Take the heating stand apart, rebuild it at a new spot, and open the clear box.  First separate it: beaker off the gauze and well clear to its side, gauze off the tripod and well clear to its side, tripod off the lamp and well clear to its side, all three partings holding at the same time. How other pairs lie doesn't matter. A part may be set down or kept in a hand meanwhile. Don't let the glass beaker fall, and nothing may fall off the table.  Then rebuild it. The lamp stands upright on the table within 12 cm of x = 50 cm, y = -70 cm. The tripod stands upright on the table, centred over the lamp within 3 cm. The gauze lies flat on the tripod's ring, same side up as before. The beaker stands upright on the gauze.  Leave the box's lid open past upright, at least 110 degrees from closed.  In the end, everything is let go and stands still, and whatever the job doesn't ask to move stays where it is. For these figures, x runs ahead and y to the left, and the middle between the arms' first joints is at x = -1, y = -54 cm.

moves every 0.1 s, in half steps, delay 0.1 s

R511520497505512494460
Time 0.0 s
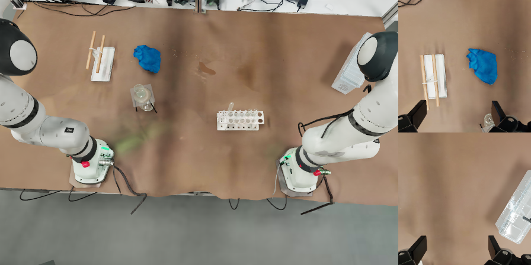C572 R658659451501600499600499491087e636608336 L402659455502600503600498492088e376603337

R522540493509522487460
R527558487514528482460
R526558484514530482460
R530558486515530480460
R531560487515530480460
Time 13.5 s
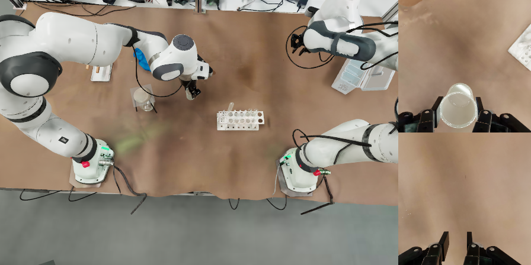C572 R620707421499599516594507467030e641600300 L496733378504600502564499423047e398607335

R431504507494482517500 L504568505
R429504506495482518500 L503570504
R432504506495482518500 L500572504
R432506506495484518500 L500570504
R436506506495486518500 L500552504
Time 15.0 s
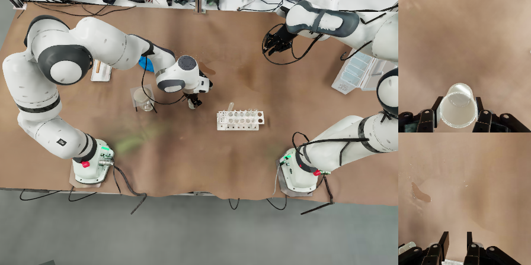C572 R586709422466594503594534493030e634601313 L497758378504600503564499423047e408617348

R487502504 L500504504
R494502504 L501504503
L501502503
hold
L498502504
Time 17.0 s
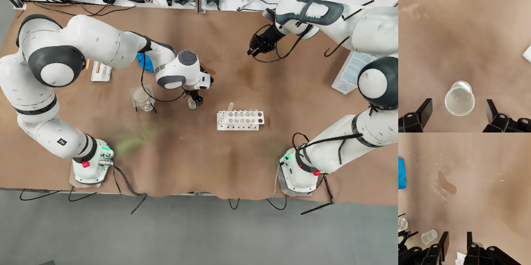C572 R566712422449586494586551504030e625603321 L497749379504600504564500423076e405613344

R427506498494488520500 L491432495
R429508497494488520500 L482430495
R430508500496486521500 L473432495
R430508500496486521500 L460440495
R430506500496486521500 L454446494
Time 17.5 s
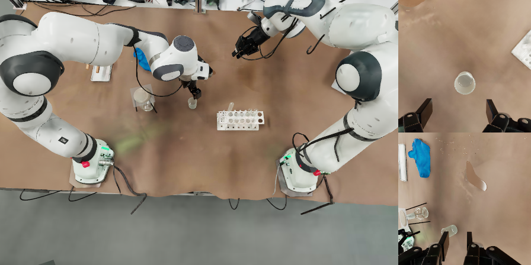C572 R547715421436575484575565512030e616607330 L494731379504600504564500423076e397606333

R430506500497488519500 L443456493
R428506499497488519500 L438464493
R431506498496486521500 L431476494
R430508500494486520500 L430480496
R432508501494488520500 L426486496
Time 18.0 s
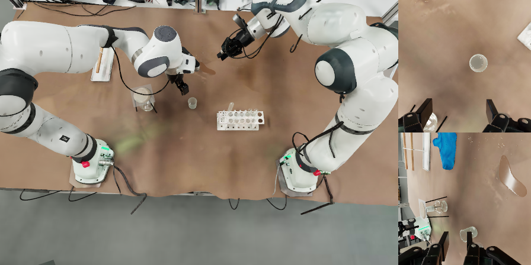C572 R529717420427563473560578517030e608614340 L479721379504600503564500423076e387601318

R429506497497488519500 L427490494
R431508494496488521500 L427492494
R433510495494490520500 L428492495
R434514493494492520500 L428490495
R433514490495494518500 L429492493
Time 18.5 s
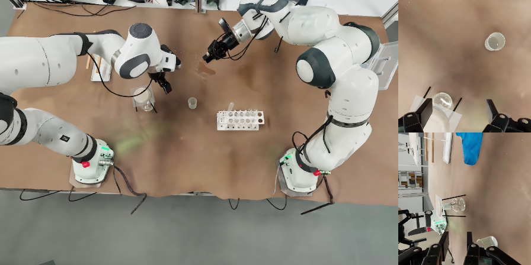C572 R511720419420548463544588519030e601623349 L461718379503600503564500423076e378599304

R434516484494494517500 L429492493
R437518483491496518500 L428492495
R439522482491498518500 L428490495
R440522481493498519500 L429490493
R437520479494498517500 L437492492
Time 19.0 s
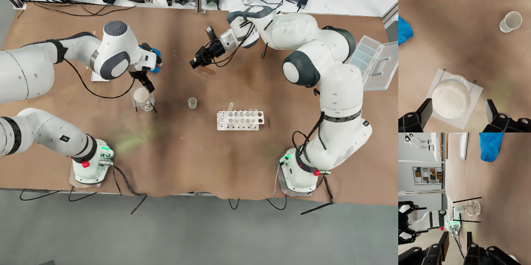C572 R494726414415532458529595513030e595634356 L442715378503600503564500423076e370601292

R436520481492498516500 L445494494
R438520481492498516500 L471498496
R439520482493498519500 L490500497
R438518480494498517500
R439516478493498514500
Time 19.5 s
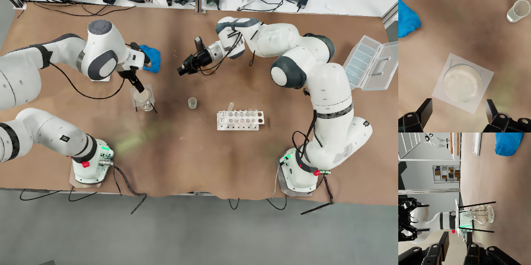C572 R477732408412515455514599507030e589646361 L434714378504600503564500423076e365603285

R436510476494498512500
R438508477495498511500
R462506487497498505500
R468502488500498504500
R468496488497498505500
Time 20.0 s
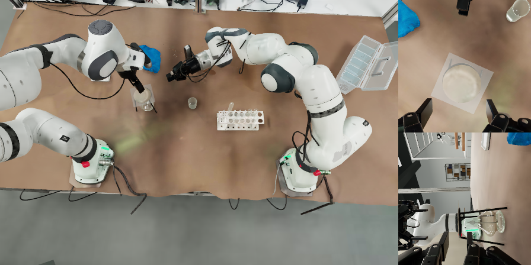C572 R464735403412505453505600502030e584658363 L434714377504600503564500423076e366603285

R461500480497498505500
R472506488
R480498494499500502500
R483494494
R480498490499500502500
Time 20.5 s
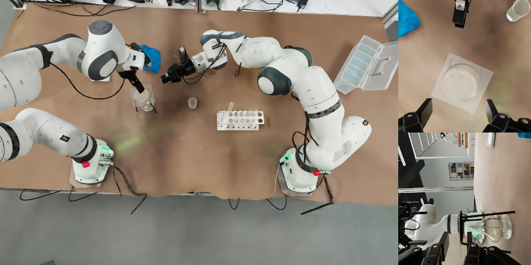C572 R457736400412502452502600500030e582661363 L434714377504600503564500423076e366603285

R482500491
R485496494501500503500
R488498494
R486498493499498502500
R489498495
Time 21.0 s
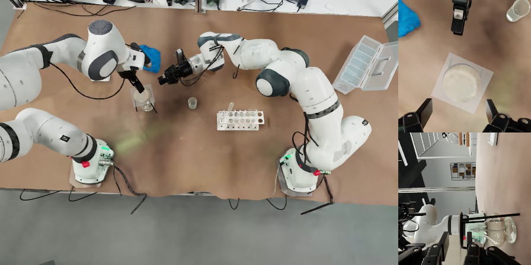C572 R453736398412501452501600500030e580663362 L434714377504600503564500423076e366603285

R494498499
hold
hold
hold
hold
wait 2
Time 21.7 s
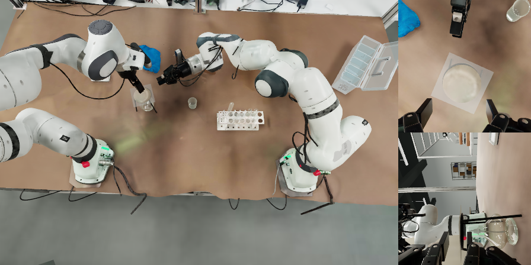C572 R452735397412500452500600500030e580664362 L434714377504600503564500423076e366603285

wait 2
R481498488
R465496480
R466498483
R473500491
R482498495
R480498492
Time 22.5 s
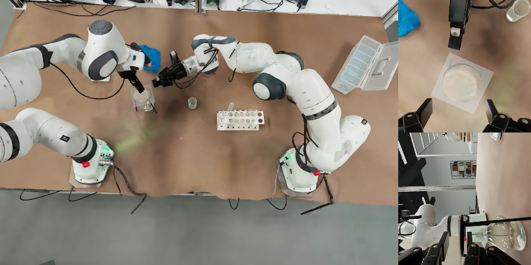C572 R446735393413500451501600500030e577666360 L434714377504600503564500423076e366603285

R480498492
R485498494
R488500496
R487500495
R486498497
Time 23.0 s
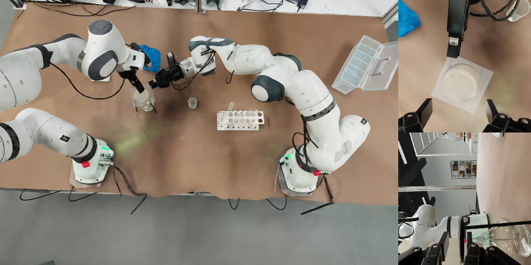C572 R442735391413500451501600500030e576667359 L434714377504600503564500423076e366603285

R490498497
R494500499
hold
hold
hold
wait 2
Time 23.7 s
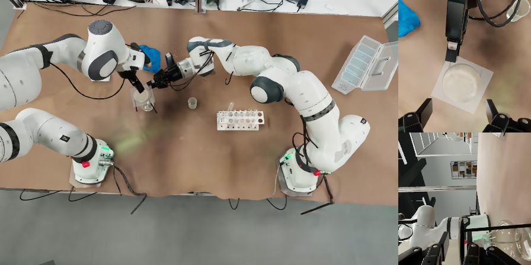C572 R441735391413500451501600500030e575668359 L434714377504600503564500423076e366603285

hold
R500500500500502500470
R500500500500502500470
R501500498500500500473
R501498498500500500482
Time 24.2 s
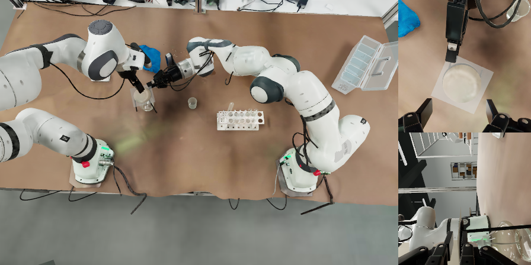C572 R440735391412500452501600500013e575668358 L434714377504600503564500423076e366603285

R502498501500500500492
hold
R510478503
R515458506
R541464517
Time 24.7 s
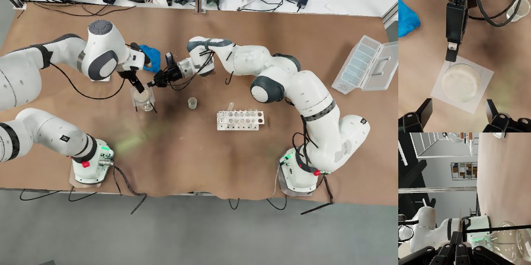C572 R441732391412500452500600500003e576666359 L434714377504600503564500423076e366603285

R560486524
R573504528
R569500528
R537496512
R532498507
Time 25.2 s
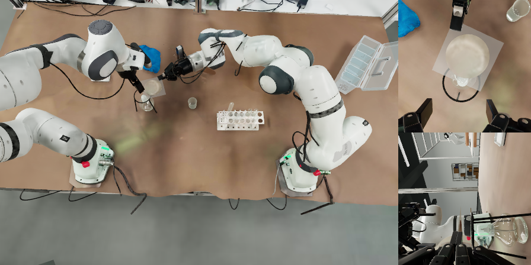C572 R455729399412500453500600499003e583658362 L434714377504600503564500423076e366603285

R534502508
R545500517
R530496511
R519498503
R515500501
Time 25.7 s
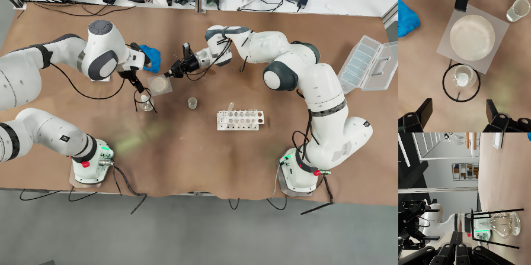C572 R462729402412500452500600499003e586656364 L434714377504600503564500423076e366603285

R523500507
R523498507
R519500503
R515500501
R517498502
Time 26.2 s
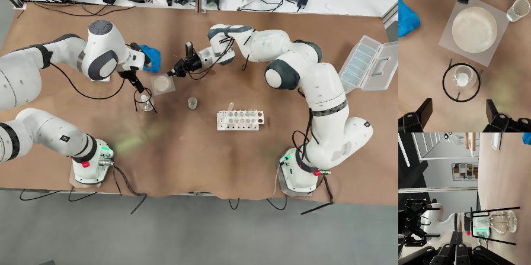C572 R466729404412500452500600500003e587655365 L434714377504600503564500423076e366603285

R518498505
R511498501
R505500498
R503500495
R504500497
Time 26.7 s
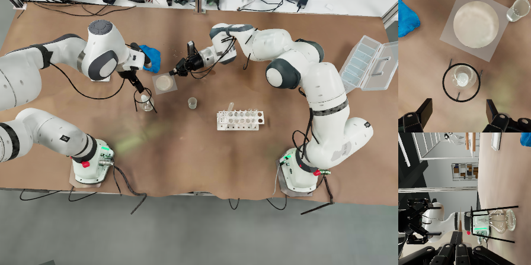C572 R468729405412500452500600500003e588655365 L434714377504600503564500423076e366603285

R504500497
R504500497
R504500497
R504498497
hold
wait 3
